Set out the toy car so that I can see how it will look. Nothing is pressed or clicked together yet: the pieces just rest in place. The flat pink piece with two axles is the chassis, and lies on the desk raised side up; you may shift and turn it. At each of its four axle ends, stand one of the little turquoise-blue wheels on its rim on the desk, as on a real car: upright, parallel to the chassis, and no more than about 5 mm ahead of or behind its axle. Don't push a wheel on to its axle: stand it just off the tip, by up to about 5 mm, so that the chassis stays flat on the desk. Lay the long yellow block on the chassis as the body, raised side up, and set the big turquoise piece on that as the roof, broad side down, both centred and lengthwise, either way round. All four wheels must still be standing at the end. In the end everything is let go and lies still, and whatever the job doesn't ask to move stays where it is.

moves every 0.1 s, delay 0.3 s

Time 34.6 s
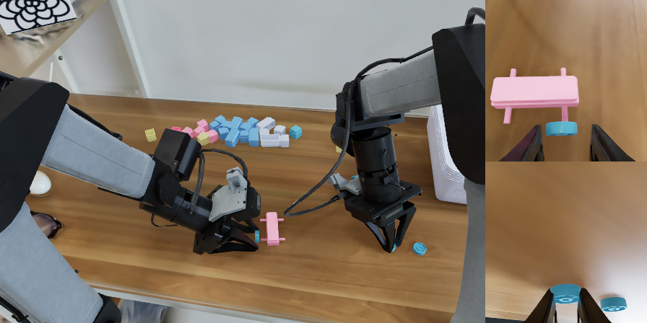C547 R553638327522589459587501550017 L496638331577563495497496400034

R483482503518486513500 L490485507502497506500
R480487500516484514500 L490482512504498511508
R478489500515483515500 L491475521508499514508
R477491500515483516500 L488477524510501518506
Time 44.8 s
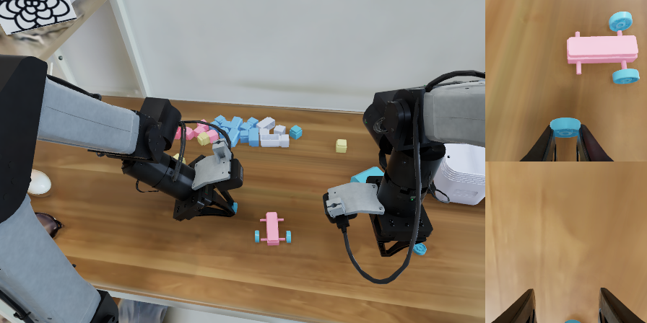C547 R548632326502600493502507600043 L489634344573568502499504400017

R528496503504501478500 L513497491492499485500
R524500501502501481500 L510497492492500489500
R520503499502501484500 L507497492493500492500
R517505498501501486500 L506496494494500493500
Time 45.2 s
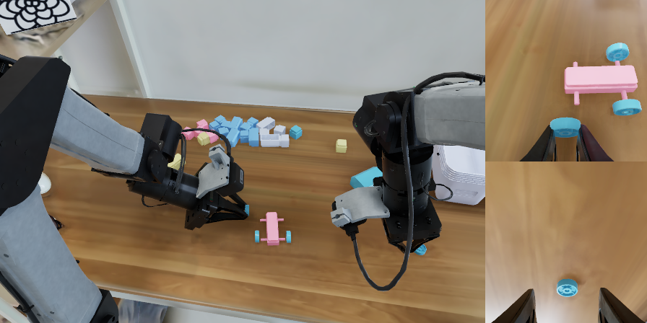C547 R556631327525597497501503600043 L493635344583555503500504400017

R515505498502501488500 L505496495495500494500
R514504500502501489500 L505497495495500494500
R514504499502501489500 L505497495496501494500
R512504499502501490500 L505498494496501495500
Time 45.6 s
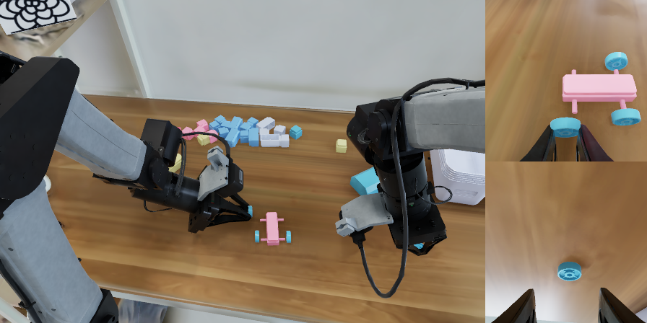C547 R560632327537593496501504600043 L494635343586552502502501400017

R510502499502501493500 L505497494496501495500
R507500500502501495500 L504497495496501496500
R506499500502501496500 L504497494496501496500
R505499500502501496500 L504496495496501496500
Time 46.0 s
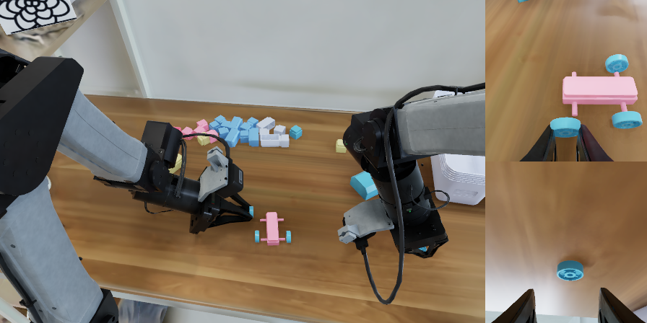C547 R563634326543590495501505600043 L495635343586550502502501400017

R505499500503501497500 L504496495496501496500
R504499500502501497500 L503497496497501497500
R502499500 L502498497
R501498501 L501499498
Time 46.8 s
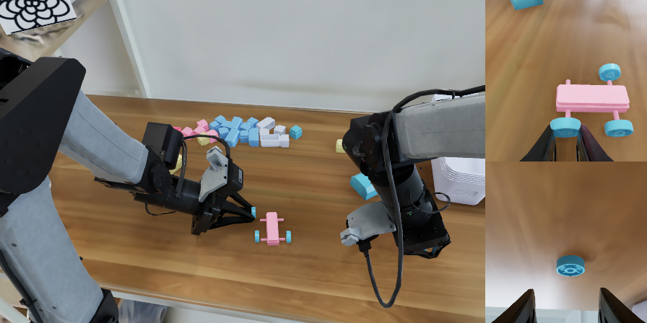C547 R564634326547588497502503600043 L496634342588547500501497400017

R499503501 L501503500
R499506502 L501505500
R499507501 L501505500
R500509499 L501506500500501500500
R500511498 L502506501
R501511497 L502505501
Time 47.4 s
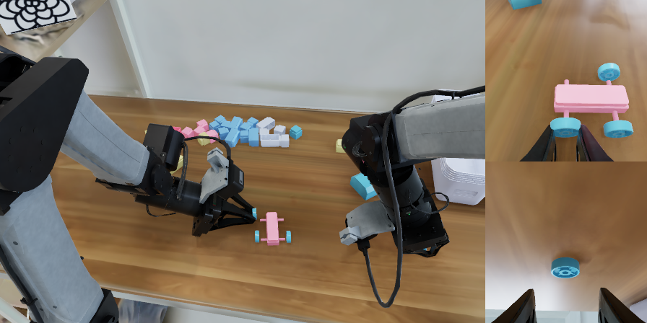C547 R564634327546589499502500600043 L496635341588547499501497400017

R501510497 L503503501
R500508497 L502502501
R501507497 L501502500
R501506497
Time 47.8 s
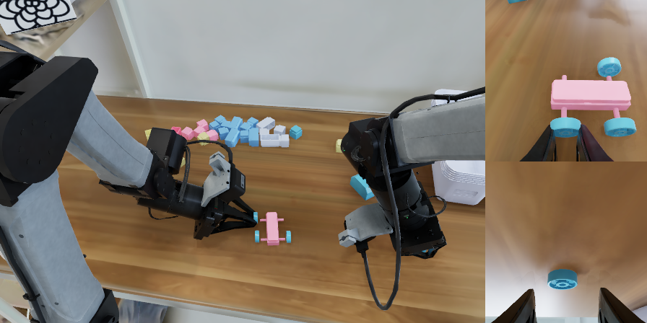C547 R564637328546589499502500600043 L497637341588547499500497400017

R500505497
R500504497
R500504498
R500504498
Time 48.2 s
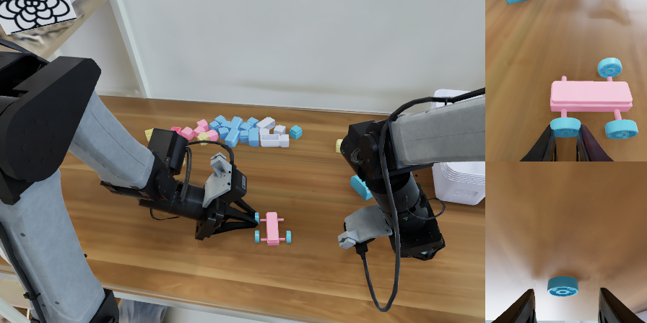C547 R564637327546589499502500600043 L497637341588547498500497400017

R500503498
hold
hold
hold
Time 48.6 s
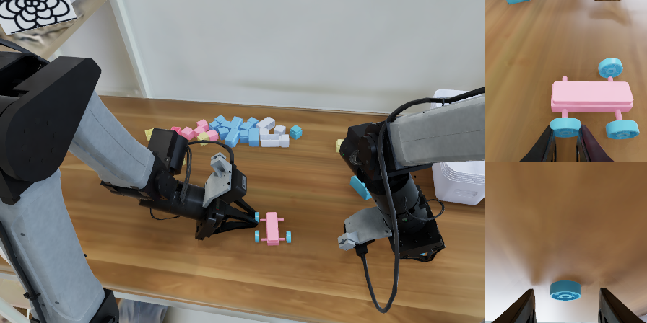C547 R564638327547588497502502600043 L497637341589547499500497400017

R500501500500500501469 L500501501500501501518
R500500500500500501469 L500501501500501501518
R500500500500500501485 L500500501501500501510
L500500503
L500500503
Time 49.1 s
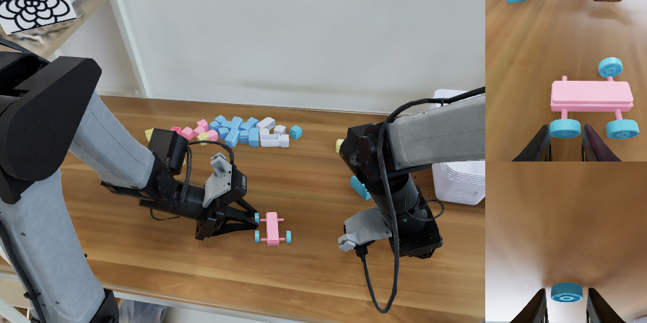C547 R564638327547588497502502600017 L497637341589546498499496400033

L500500503
R500498500500500501506 L498500503
R499497500 L497499503
R496492501500500504500 L494498503501498501500
R493488503501500508500 L491497504501496501500
R488481507502500515500 L486495504501494501500
R484475513504500520500 L482493503501492501500
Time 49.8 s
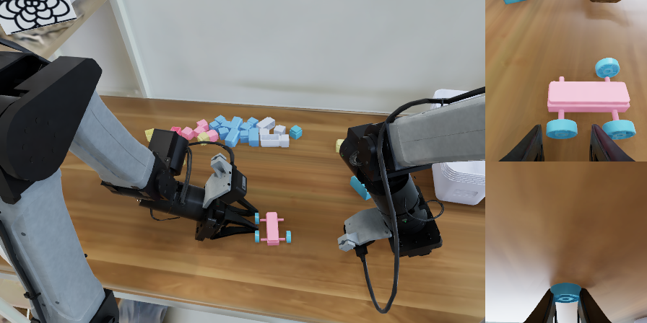C547 R564638327547588497502502600017 L497637341589546497499496400034

R477476517505499524500 L482485504501491503500
R472481517505499526500 L486478505500491506500
R468486516504498528500 L485471511500489510508
R467488515503499528500 L483468518500487513508
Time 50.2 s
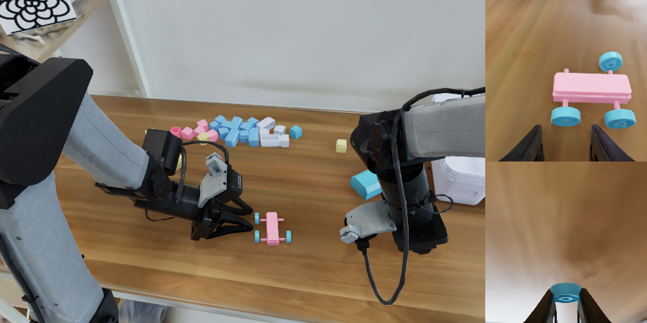C547 R561634327533594495504504600017 L494636341587549502504496400034

R466488516504499529500 L479471528502484517506
R464488517504499529500 L475476533502483519500
R463489517504499530500 L471485534500481520500
R463490518504499530500 L469489535499481521500
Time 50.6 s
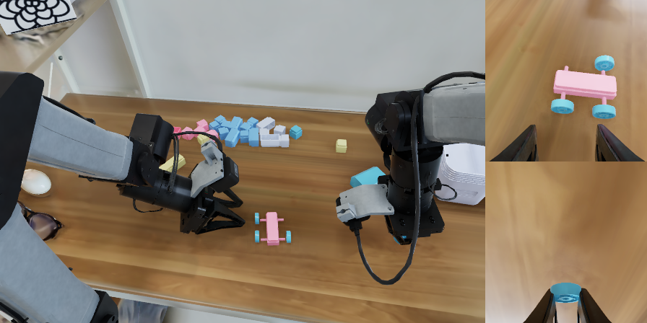C547 R553633329508600496503504600017 L490628342579560507513494401042

R463492519504499530500 L467491535498480521500
R462493519503499530500 L466492536497480521500
R462492518503499530500 L465496535495479520500
R463491518503499531500 L464499533493479520500
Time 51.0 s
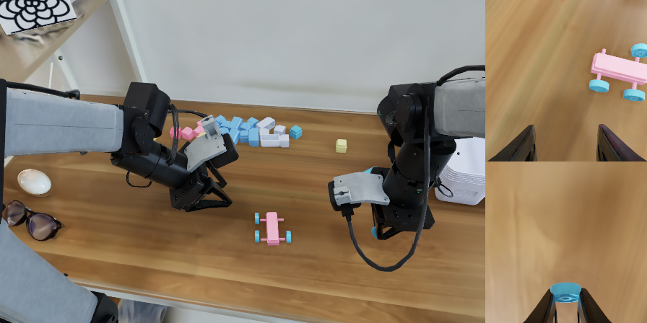C547 R544632332481598497503504600017 L483625350563577515528495404043

R463491518503499531500 L463500532492479520500
R463491516503499531500 L463499533493479520500
R462491515503500531500 L463500533492479519500
R463492512502500531500 L462501532491479519500
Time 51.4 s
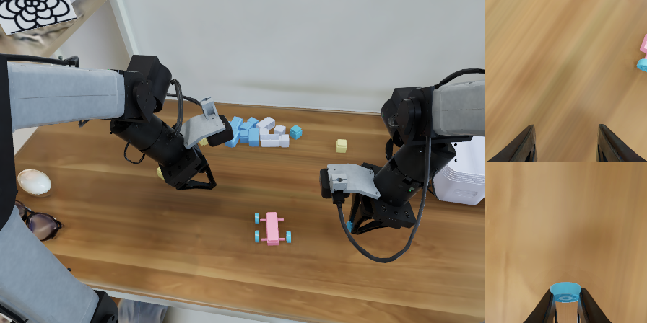C547 R534633336455589498502503600017 L475625358542589516544495410043

R465494507499500530500 L464501530491480518500
R468496504497500527500 L467501527493482516500
R473495503497500523500 L471501523495484513500
R476495501497501520500 L475503519496486510500
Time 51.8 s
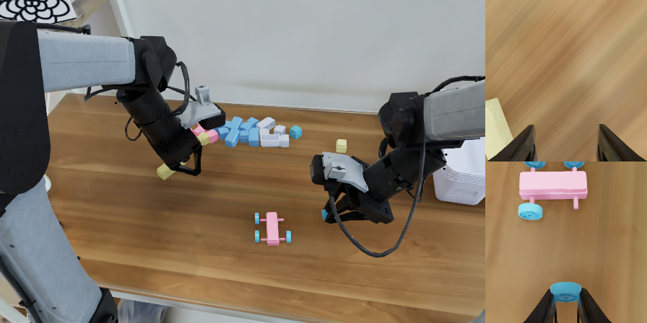C547 R523633341433574501501499600017 L466626367521597509559495419043

R479497500497501517500 L478504515496488508500
R481498498496500514500 L481504512496490507500
R483498497495500512500 L483503511497491506500
R485498498496500511500 L484503510498491505500
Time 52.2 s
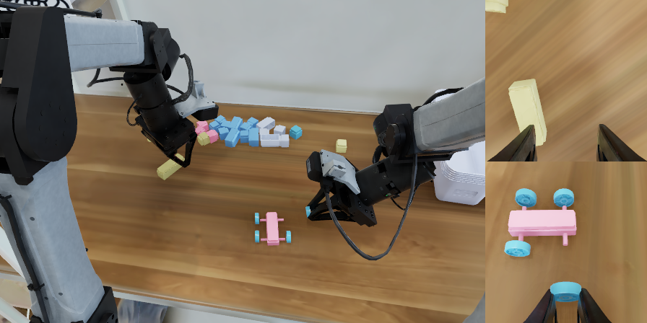C547 R518633344421561503502497600017 L461627372509600504567497426043

R486498498496500510500 L485503509498491505500
R486499498496500510500 L485503509498491504500
R488499497496500509500 L486502508498492504500
R491498496495499507500 L487500507499494503500
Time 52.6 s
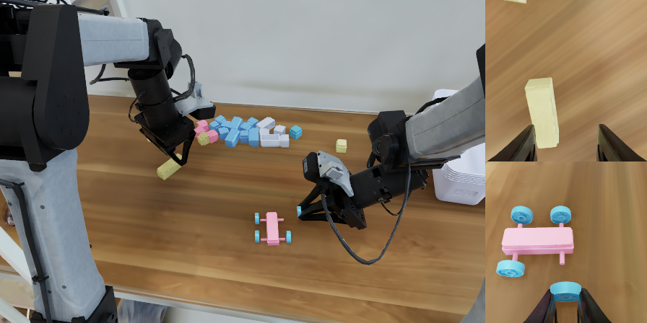C547 R514634344416554503502497600017 L458629374504600500571497429043

R493497496495499506500 L489499505500495502500
R494496498497499505500 L491499504500495501500
R494496499498499504500 L491499504500495501500
R495496499498500503500 L491498504500495501500
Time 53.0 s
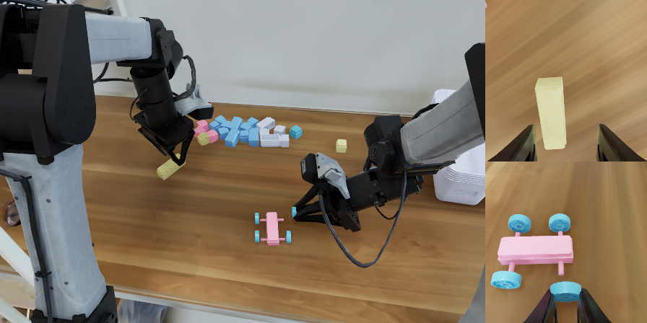C547 R512635344414550503502499600017 L457630375502600498572498431043

R496497499498500503500 L493499503501497501500
R498497500 L496499502
hold
hold
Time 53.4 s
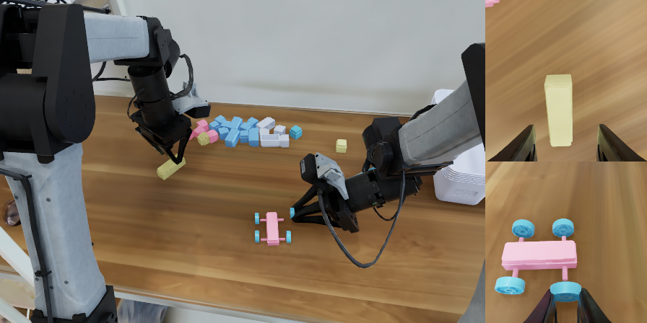C547 R511634344412548501502500600017 L455630376501600498575498434043

hold
hold
hold
hold
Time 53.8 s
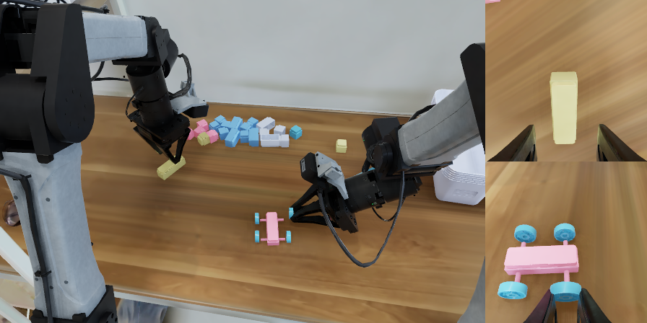C547 R511634343412547501502502600017 L455630376501600498575499434043

hold
R499502502 L499506499
R498504502501499499500 L498511499
R497505501 L498512499
R497504502 L498515495
R498504502 L499516495
R499504502501499499500 L499518494497501500500
R499505501 L499518494497501500500
R499505501 L499518494
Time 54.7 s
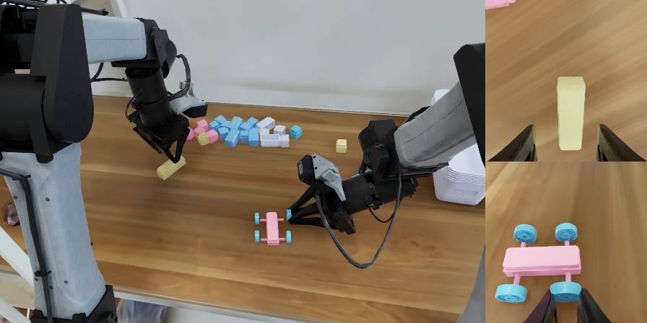C547 R510635344412547500501501600017 L454631377501600501575500434043

R499504501 L499516494
R499503502 L500514494
R500502501 L500511494
L500510494
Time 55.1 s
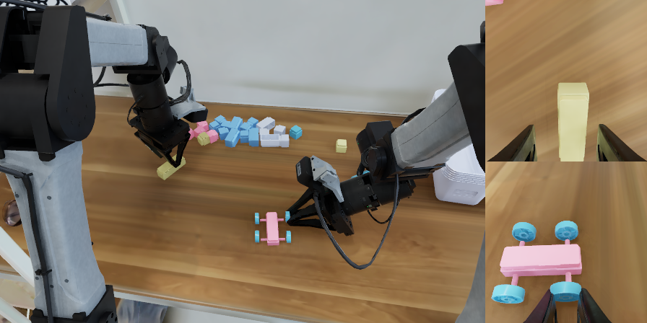C547 R509636343412547499500502600017 L454634377501600500576499435043

L500509494
L500509494
L500509494
L500507495
L500504497
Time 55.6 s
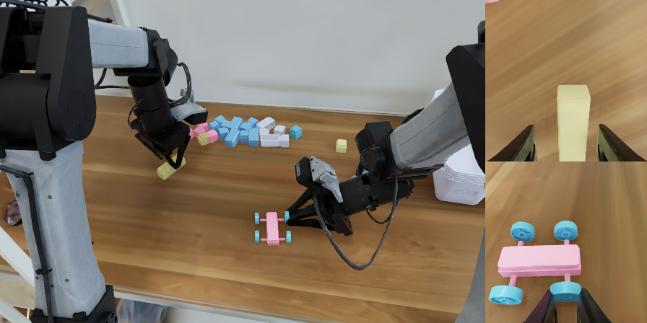C547 R509637344412547499500502600017 L454635377501600500576499435043

L501502499
hold
hold
hold
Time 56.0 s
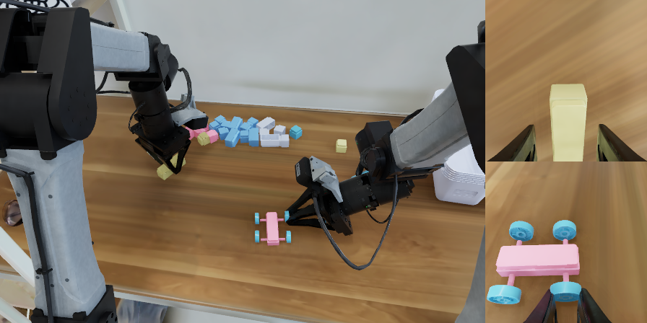C547 R509637344412547500500501600017 L454637376501600498575498434043

R500500500500499500518 L500500500500500500469
R500500500500499500518 L500500500500500500469
R500500500500499500510 L500500500500500500485
L500500500500500500494
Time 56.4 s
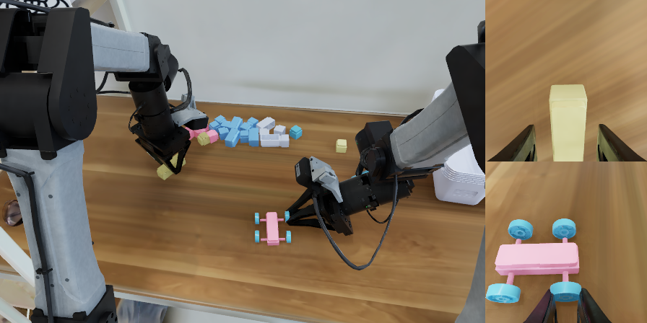C547 R509637344412548500500501600023 L454637376501600498575498434027

L500500500500500500494
L500500500500500500494
R501499501500501501500 L500498500500500500504
R502499500 L500497500
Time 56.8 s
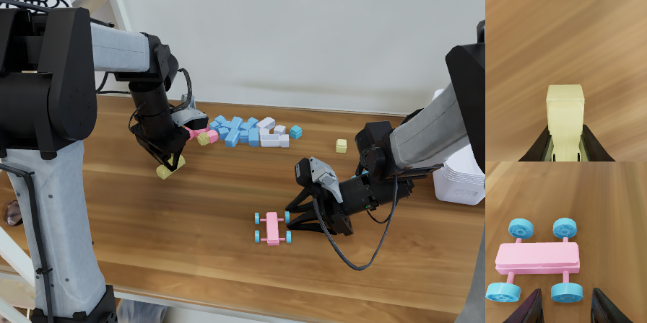C547 R509637344412548499499500600033 L454637376501600498575498434018

R506498499499503500500 L504490497500497500500
R509497499499504500500 L507482495500495500500
R513495499499505500500 L516474489501490500500
R517493498499507500500 L523466485502487500500
R515484498500504497516 L534464483505484500500
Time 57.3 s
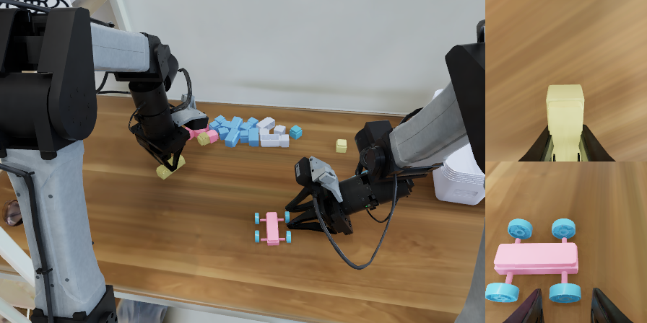C547 R510637344412548500500500600033 L454637375500600497576498435018

R512475499500500494516 L538467480506483499500
R509475504504498494507 L531476481504484499500
R512472514509496491516 L530483477502483499500
R515471512508494487516 L532485475502482499500
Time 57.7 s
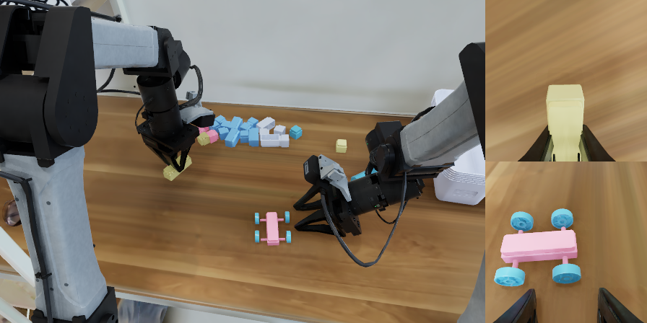C547 R513635342413550498503509600049 L462631370500600497582498443018

R515474513509495487508 L529485477503484499500
R519479516511493485507 L531484477504484499500
R523484514509492482507 L532485475503482499500
R522489514509493484500 L529486479503484499500
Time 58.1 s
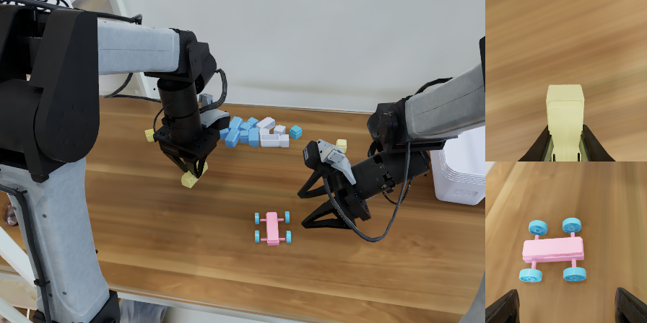C547 R516627344419558494498508600064 L471630362499600496589499453018

R525495515509492483500 L530487478503483499500
R528499513506491481500 L532487476503482498500
R525501512505492483500 L529487478503485498500
R528504513506492481500 L530488478504484498500
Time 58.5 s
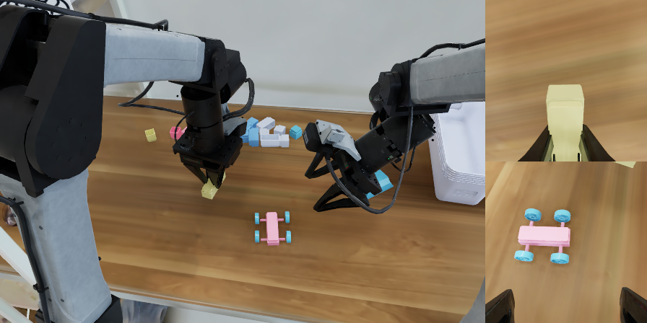C547 R521622347429570490490504599071 L480629355498600495594500465018

R532504513505491479500 L532488477504483498500
R535504516506489476500 L534490475503483498500
R537505517507488475500 L533490476504482497500
R538507515508488474500 L528492480503483497500
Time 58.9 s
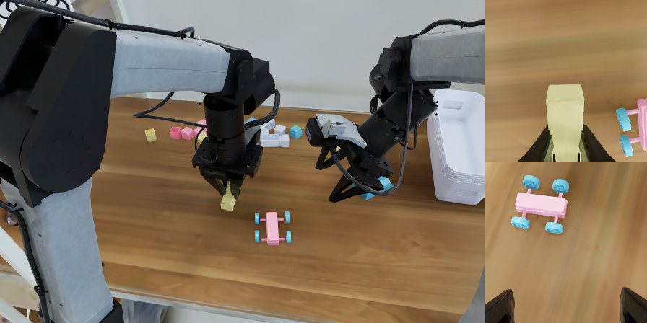C547 R527621351443581487481502598071 L489629348497600495597502476018

R539507514508488474500 L525493481503484497500
R538507513507489475500 L521495486503486497500
R535507512507489476500 L517497488502489498500
R529506510505491480500 L512497491501491498500
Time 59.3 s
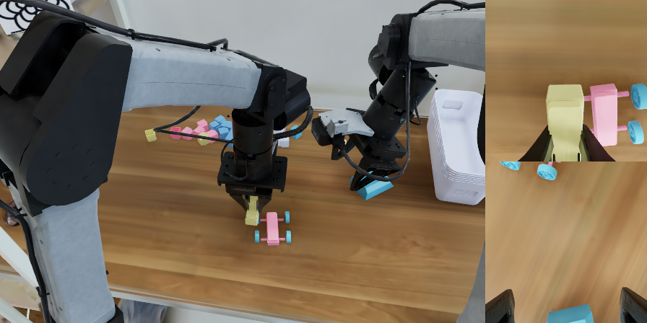C547 R537622356465593489470500596071 L498630341497600497599503488018

R523507509505492484500 L509497493501493498500
R518508509505494487500 L507497494501495499500
R515508507504495489500 L506497494501497499500
R513509503502496490500 L506497494
